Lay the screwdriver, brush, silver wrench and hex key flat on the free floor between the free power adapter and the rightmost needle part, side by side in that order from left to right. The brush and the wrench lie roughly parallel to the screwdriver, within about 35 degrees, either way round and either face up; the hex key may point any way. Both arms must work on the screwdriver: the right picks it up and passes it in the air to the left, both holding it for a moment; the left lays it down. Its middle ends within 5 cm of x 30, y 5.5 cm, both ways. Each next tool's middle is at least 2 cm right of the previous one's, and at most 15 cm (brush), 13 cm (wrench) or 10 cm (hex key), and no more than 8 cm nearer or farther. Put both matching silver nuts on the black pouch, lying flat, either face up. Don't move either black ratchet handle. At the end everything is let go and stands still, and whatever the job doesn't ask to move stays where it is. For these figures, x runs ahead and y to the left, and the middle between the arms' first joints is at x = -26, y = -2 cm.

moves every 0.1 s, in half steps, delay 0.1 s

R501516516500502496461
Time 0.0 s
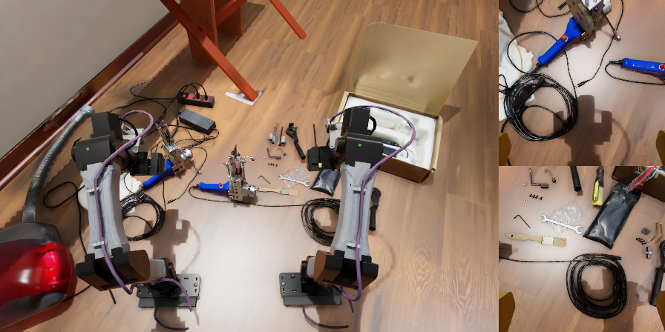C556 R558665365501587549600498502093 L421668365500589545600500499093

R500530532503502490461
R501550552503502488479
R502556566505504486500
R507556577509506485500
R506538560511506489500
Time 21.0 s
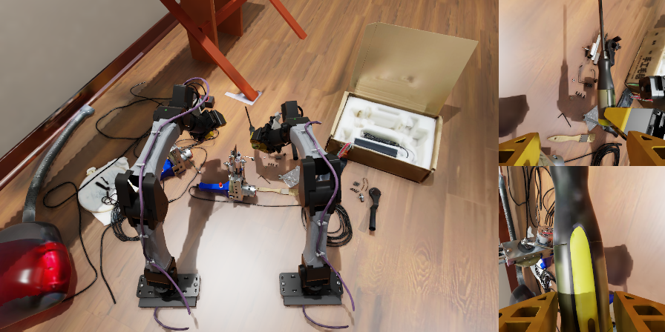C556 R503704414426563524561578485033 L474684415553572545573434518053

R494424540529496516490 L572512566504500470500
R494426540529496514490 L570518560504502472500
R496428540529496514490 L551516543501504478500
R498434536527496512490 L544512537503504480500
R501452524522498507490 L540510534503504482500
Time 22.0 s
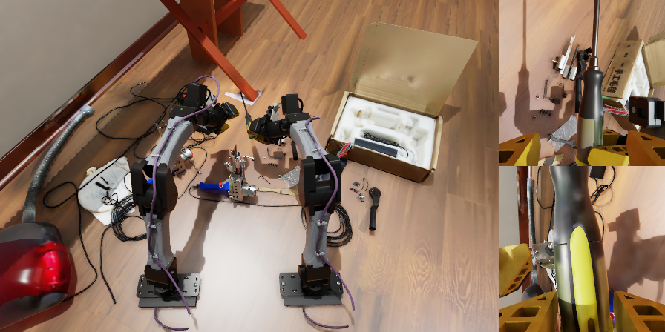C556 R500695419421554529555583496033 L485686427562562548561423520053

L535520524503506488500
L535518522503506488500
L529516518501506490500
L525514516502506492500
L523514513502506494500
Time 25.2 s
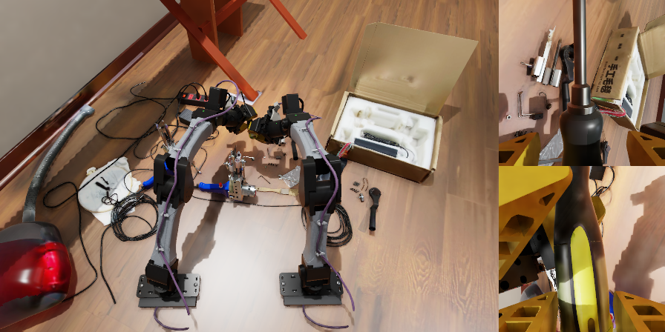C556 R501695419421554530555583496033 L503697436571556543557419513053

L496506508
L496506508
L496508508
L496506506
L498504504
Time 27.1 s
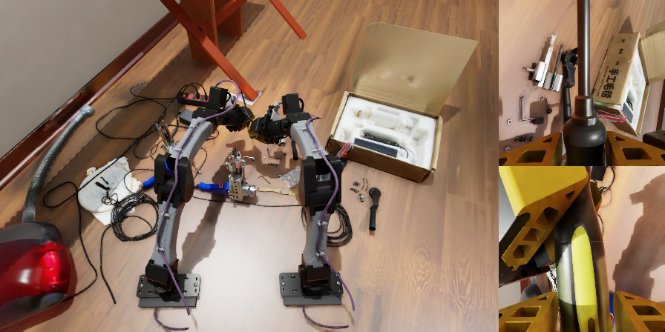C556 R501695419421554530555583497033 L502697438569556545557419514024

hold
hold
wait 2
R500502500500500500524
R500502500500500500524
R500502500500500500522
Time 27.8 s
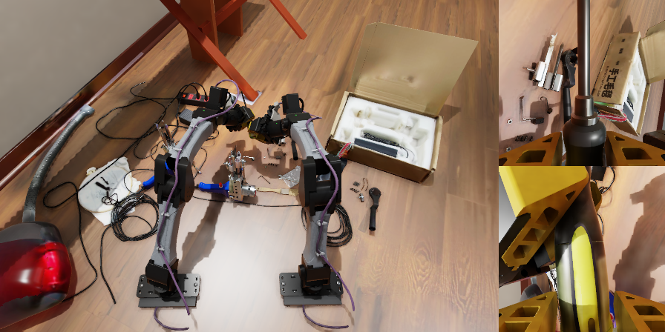C556 R501695419421554530555583497044 L502697438569557544558419513024

hold
L500494500496496496490
L500494502496496496490
L479506509496496496490
L459520516498496496490
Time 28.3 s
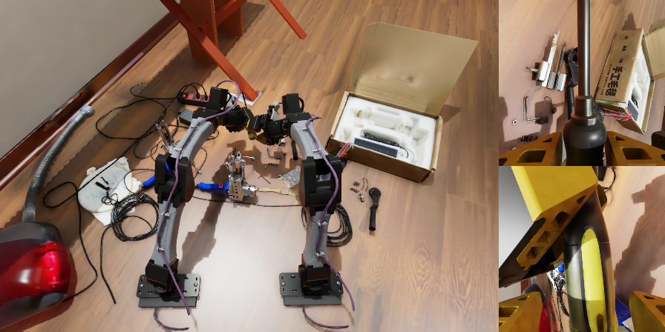C556 R501694419421554530555583497056 L502698437569558544559420511024

L443534517498498506490
L431550514497500516490
L426560504496504530490
L428564490493506542490
R500506500502496496469 L433556480495508548490
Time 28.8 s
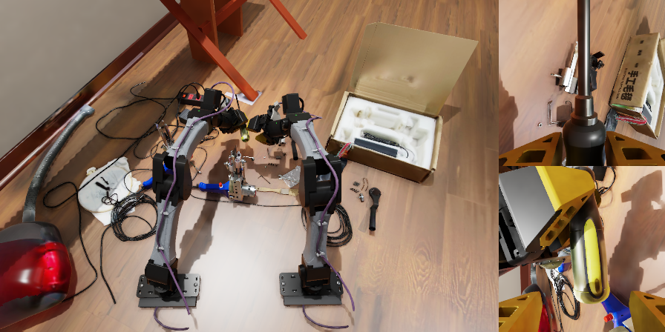C556 R501694419421554530555583497056 L494704439564564543565425513024

R502510500506490492469 L435550474497508552490
R506518498515478485483 L434550472497506554490
R510528497521470477500 L432552470495506556490
R512542499524464473500 L434550468495506556490
R516564499522462469500 L436550466495506556490
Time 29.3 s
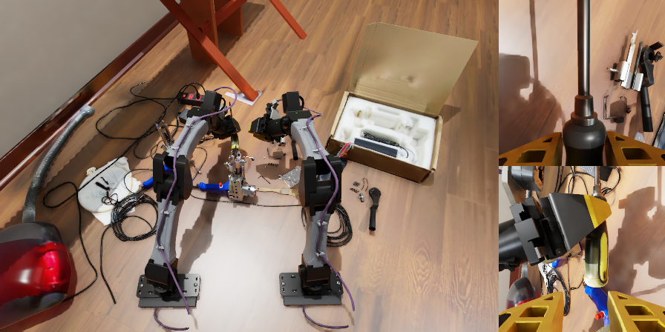C556 R501693419421555528559580511026 L484714435544581539585448511024

R520580497518460467500 L438552464495506556490
R522580497518460465500 L442558458492506558490
R524574497520460465500 L445560453490508558490
R524572495522460465500 L445554455492508558490
R524572495520458465500 L448556461493506552490
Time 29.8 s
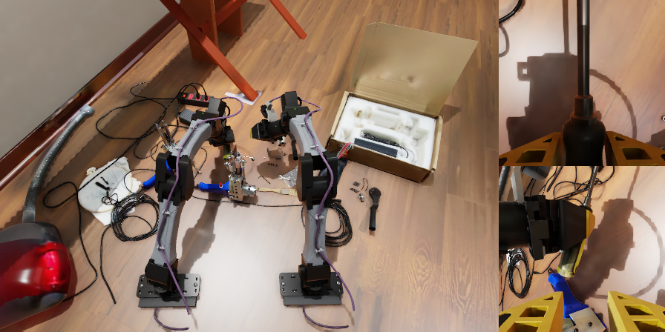C556 R503700419426564521566565538026 L476725430519592535597477508024

R526576498520458465500 L452558467495504546490
R524576499520458467500 L463536480498502532490
R524578497518458467500 L473516490501502522490
R524576499518456467500 L480500499505500512490
R524574501516456465500 L484498499504500508490
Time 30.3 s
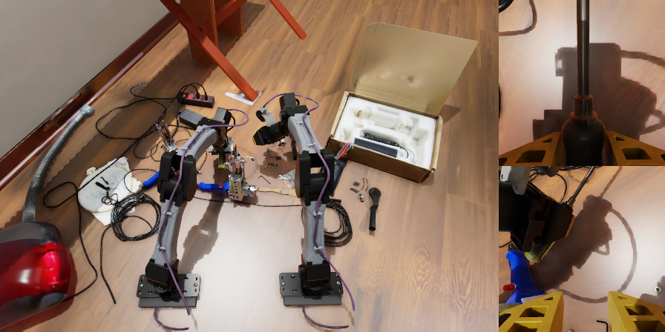C556 R506708420433572518564543564026 L471734426501595531600497505024

R522576503516456465500 L488498495502500506490
R522576501514456465500 L488496495502500506490
R524580501514456465500 L490496495
R522582503512454465500 L494492496
R520584505512454465500 L498486500
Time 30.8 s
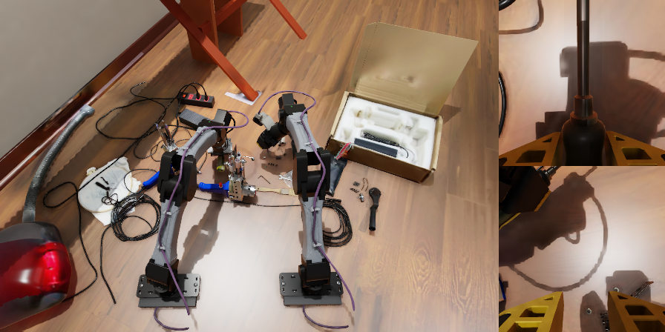C556 R510716424444581517553520583026 L469736425498595531600500505024

R516588507510452465500 L500482502
R510594501506458468500 L502480504
R506594496502464474500 L502482502
R505590490497470478500 L502484502
R504582492497476482500 L502490500
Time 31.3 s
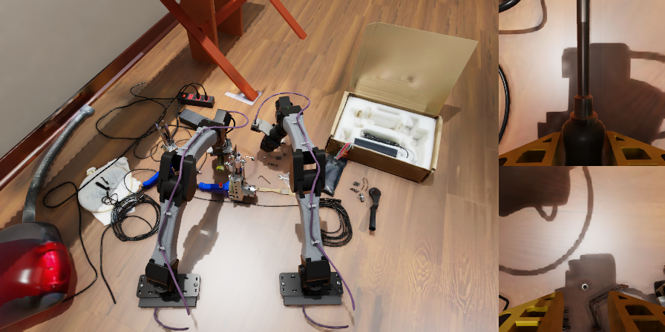C556 R513726427454588515535502594026 L469735425498595532600501505024

R502574494497480484500 L500496500
R498568494495486488500
R496566494494490492500 L500504498
R494566492492492494500 L500504498
R495568488490494493500 L500504498
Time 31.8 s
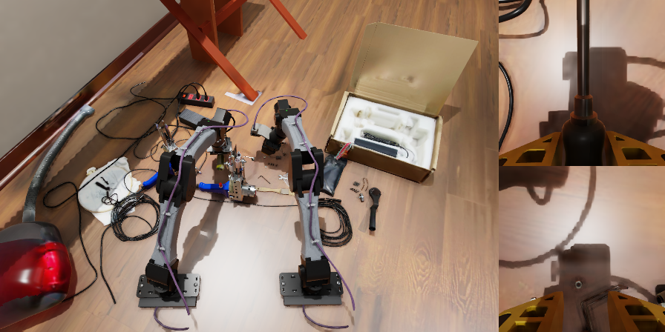C556 R514730428458589515528498596026 L469733426498594533600501505024

R495570486488494493500
R495572484488494495500
R495570484488494495500
R495566484488496495500
R495558484488496495500
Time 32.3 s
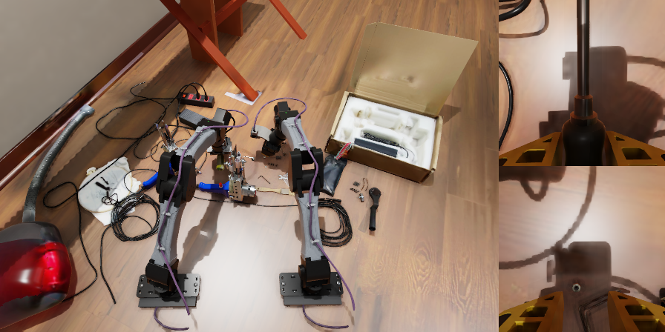C556 R514733428458590515527497596026 L469733426498594533600501505024

R495554484488496495500
R495552484488496495500
R495554484488496495500
R495548484488496495500
R497534488492496496500
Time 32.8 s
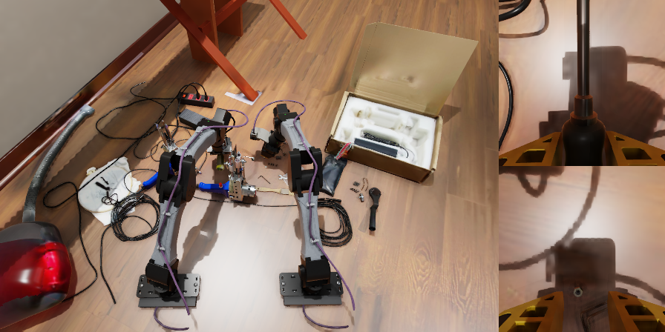C556 R514737428459590513527499596026 L469733426498594533600501505024

R500514492
R502498496
R502494498
R502494498
R502494500
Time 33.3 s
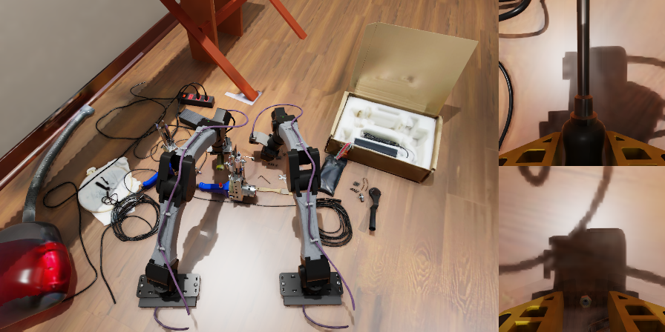C556 R513741427460591510525500597026 L469733426498594533600501505024

R500494500
R500494500
R502494500
R502494500
R500494500
R500494500
R500494500 L500516500500500500505
R500494500 L500528500
R500494500 L500540500496500500500
R500494500 L502542504494500500500
R500494500 L504542508494500498500
R500494500 L504550506492500498500
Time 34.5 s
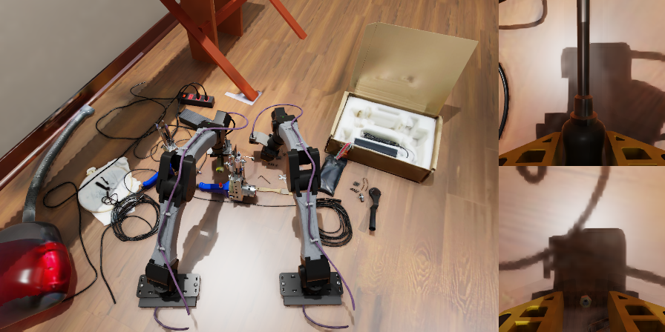C556 R513741427460591510525500597026 L469736424497595532600501505024

R504500498 L504554508492500498500
R508506498 L504550508492500498500
R508512498 L503540510494498498500
R508512504 L503530512
R506512508 L503524514
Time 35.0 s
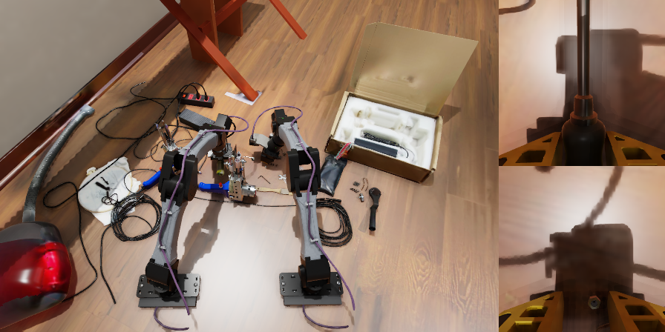C556 R514743425460591508525503597026 L469741424497596528600502505024

R506514506 L503522512
R508520502 L501524510496498498515
R510528499 L502526508496498498515
R510528501502500502495 L502512508496498498510
R508526502500500502495 L500500500494500498500
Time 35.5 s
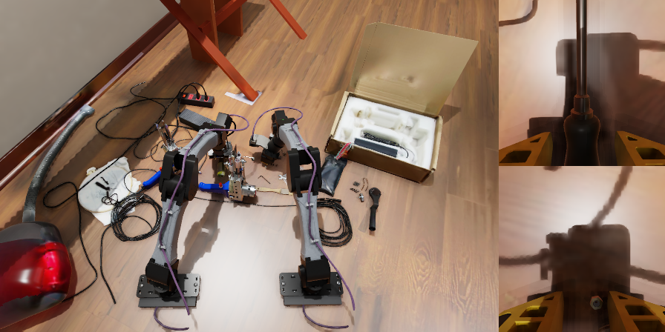C556 R514743425460591510525500597025 L469741426497595530600501504037

R508526500498502500493 L498476496494500500500
R508526498498502500495 L498456492494500500500
R508528498498502500493 L485440483492500502500
R508528496498502500495 L472432472490500501500
R508528496 L472446470490500501500
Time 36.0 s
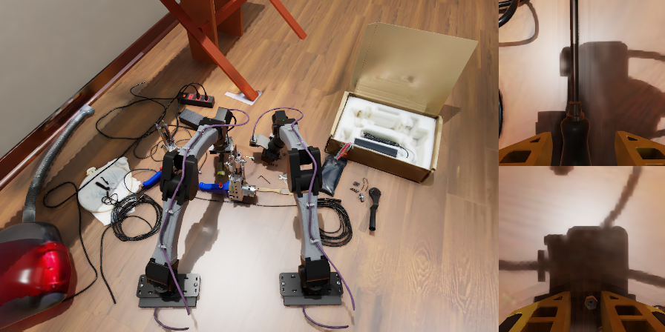C556 R514743425459591511525500597015 L470735428499595531600500504037

R508528496 L458428467494500502500
R508528496 L450404471
R508528496 L446384473
R508528496 L453398475
R508528496496500496487 L462416474500500498528
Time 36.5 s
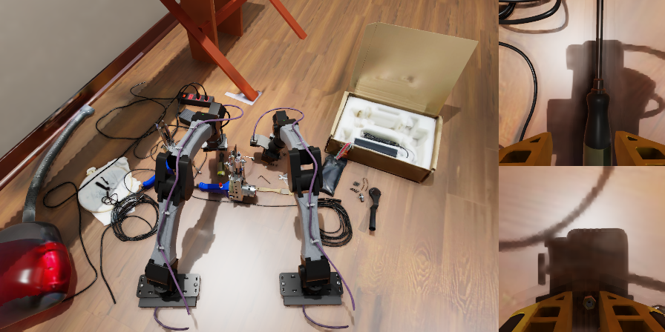C556 R514743425458590511525500597013 L464726424497596528600501505037

R508528496496500496487 L470432474498502500528
R508528494496500496494 L472434474498502500516
R508528494496500496494 L471430478
R508526494496500496494 L473426480
R508526494496500496494 L475430482
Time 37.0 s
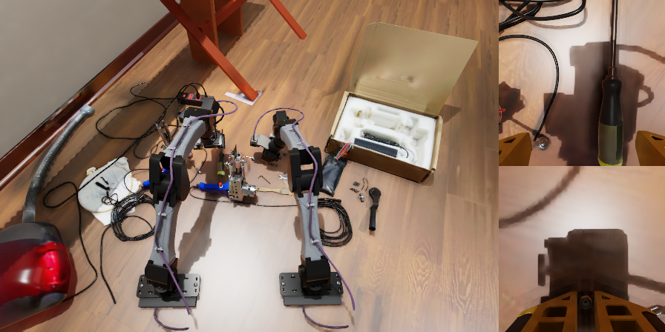C556 R514743425458590511525500597007 L460720422497597526600502505065

R508526494496500496494 L479434483
R508526494496500496494 L479440483
R508526494496500496494 L479440485
R508526494496500496494 L479440485
R508526494496500496494 L481444485
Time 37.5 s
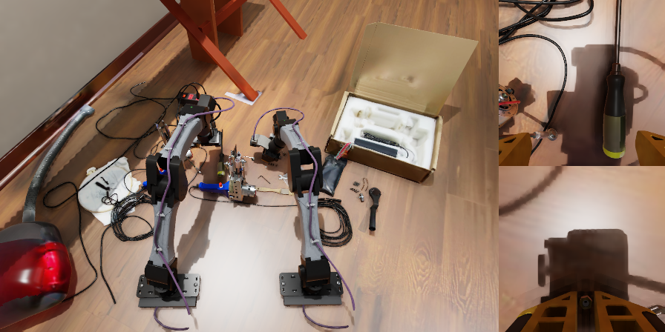C556 R514743425458590511525500597007 L458716421497597526600502504065

R508526494496500496494 L485448485
R508526494496500496494 L487452485
R508526494496500496494 L489456487
R508526494496500496494 L489456487
R508526494496500496494 L489456489
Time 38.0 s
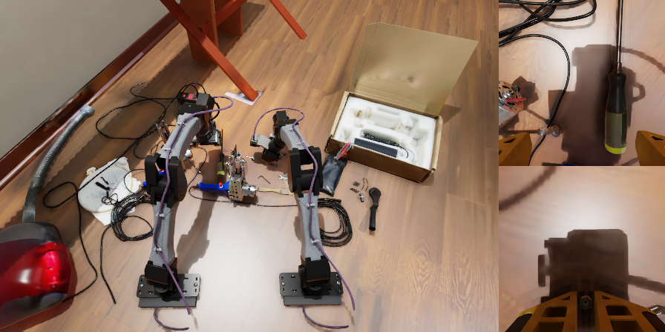C556 R514743425458590511525500597007 L457715421497597526600502504065

R506526494496500496494 L489460491
R508528494496500496494 L492472496
R508526494496500496494 L496490496
R508526494496500496494 L502506498
R506526494496500496494 L502512498
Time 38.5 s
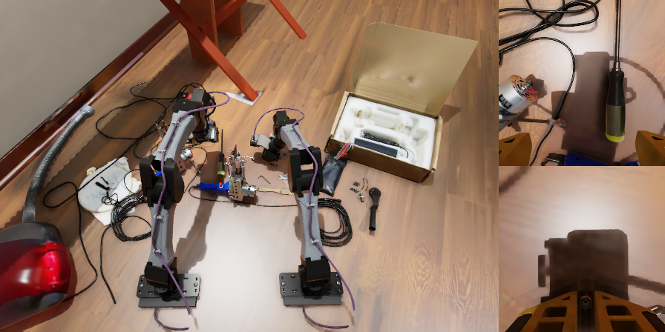C556 R514743425457590511525500597007 L456708420498596529600501505065

R506526494496500496494 L502510500
R508528494496500496494 L502510500
R508526494496500496494 L502510500
R508526494496500494494 L502510500
R506526494496500494494 L502510500
R508528494496500494494 L502510500
R508526494496500494494 L502510500
R504496498496500494494 L500510500
R502466500496500494494 L500510498
R516442495496506496494 L500510498
R529420488498512498494 L500508498
R548416475498518500494 L500510498
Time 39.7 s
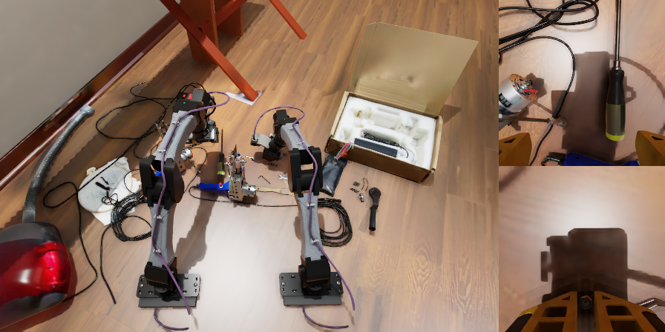C556 R515742425460591510525501597007 L456708419498596528600501504065

R564402470502524502494 L500510498
R570392472506526502494 L500508498
R571398478510528503494 L500508498
R571410482512528503494 L500508498
R569424484512526503494 L500508498
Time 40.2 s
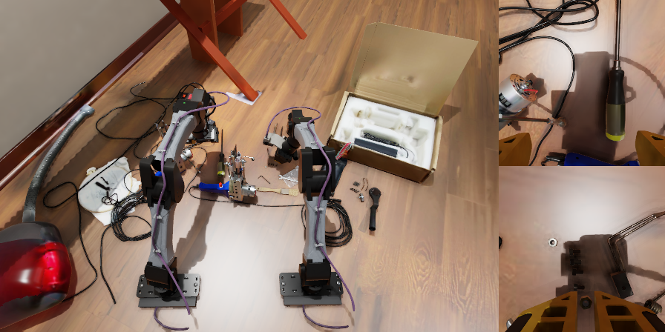C556 R529734416462592510538505593007 L456708419498596528600501504065

R573432490514526503494 L500508498
R576432497516528501494 L500508500
R576434501516528501494 L500506500
R580434505518528501494 L500504500
R582438505518526499494
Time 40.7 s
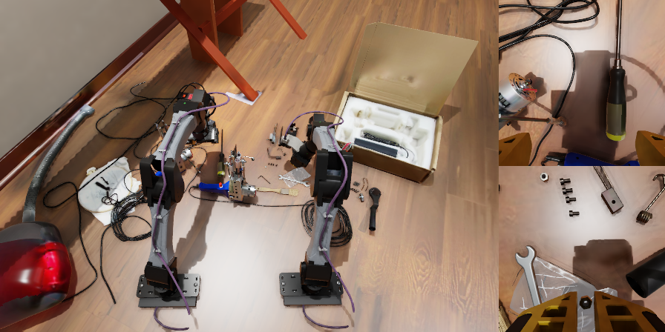C556 R545731410464592515552507585007 L456709419498596528600501504065

R580442505516526499494
R582444505516526499494
R584446507516526499494
R582448505516524499494
R582450507516524499494
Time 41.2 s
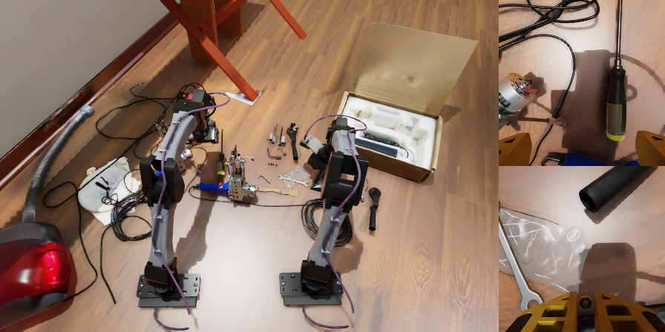C556 R562730407467592522565506576007 L456709419498596528600501504065

R576452509516522497494
R566454510516518497494
R553454513516514497494
R535456514514510497494
R527462516514508497494
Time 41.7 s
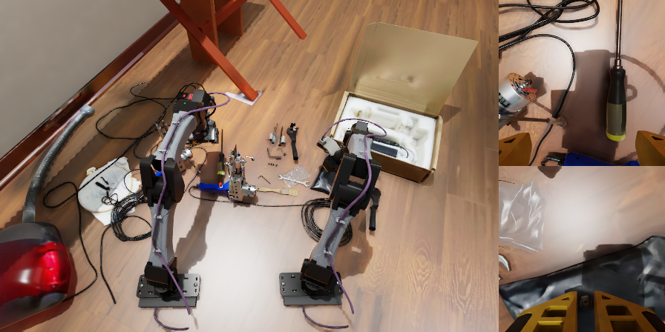C556 R576730405470592527574505567007 L456709419498596528600501504065

R523466517514508497494
R525470518514508497494
R525474516512508499494
R523476515512508499494
R519478517512506499494
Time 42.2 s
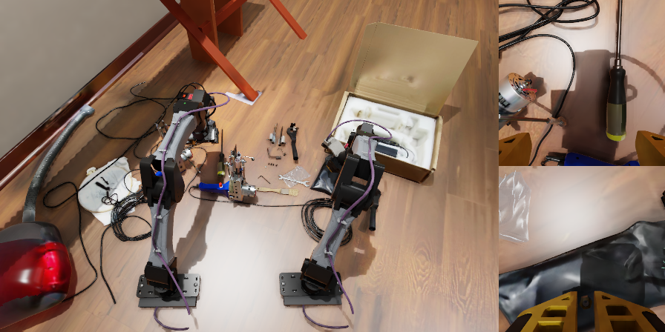C556 R581730405472591529576503564007 L456709419498596528600501504065

R517482517510506499494
R517482515510506499494
R513482515510504501494
R509482515508504500494
R505480516508504500494
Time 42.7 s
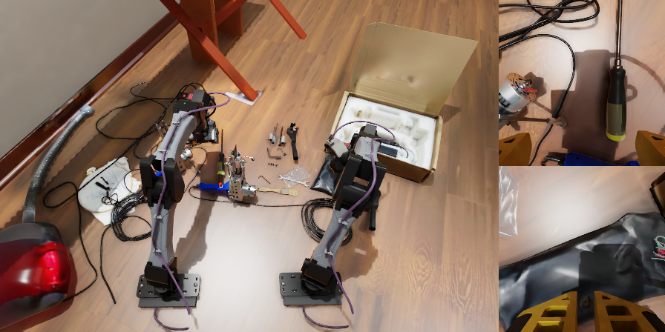C556 R583731405473591531578502563007 L456709419498596528600501504065

R503480516508502500494
R503480516508502500494
R503480516508502500494
R503480516508502500494
R501480514508502500494
R501480514506502500494
R501482512506502500494
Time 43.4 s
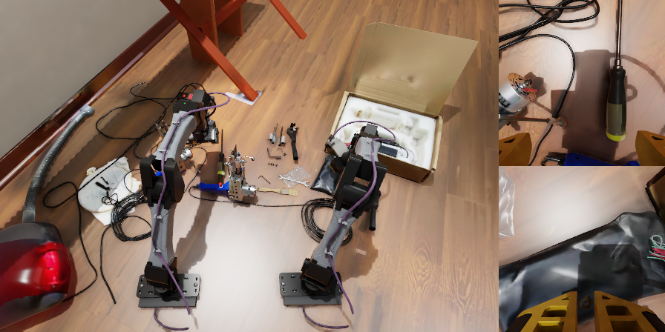C556 R584731405474591532578501562007 L456709419498596528600501504065

R499482510
R500486508
R500488506
R500490504
R498492502
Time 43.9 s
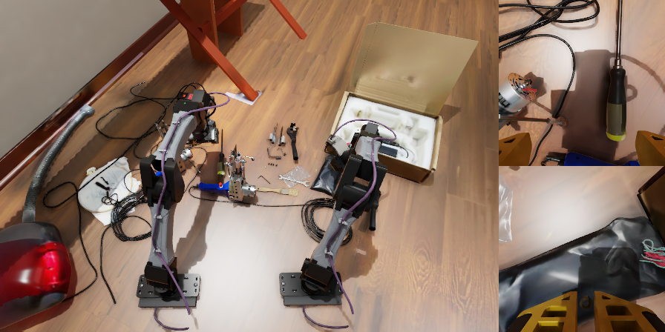C556 R584729407473590534579500561007 L456709419498596528600501504065

R498496500
R498496500
R500496498
R500496498
R500496498
R498496500
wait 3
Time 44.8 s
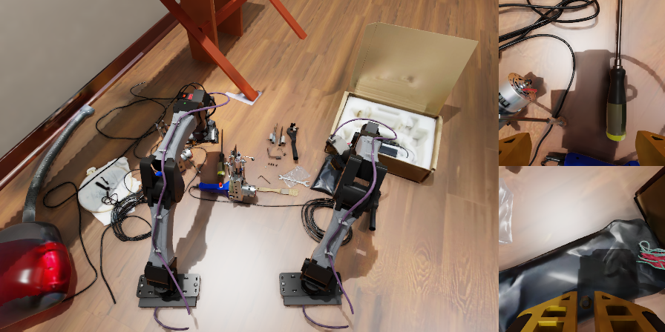C556 R584728407474590534579500561007 L456709419498596528600501504065

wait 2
R502518500
R504534500
R504548500
R502562498
R500564494
R500562494494498504494
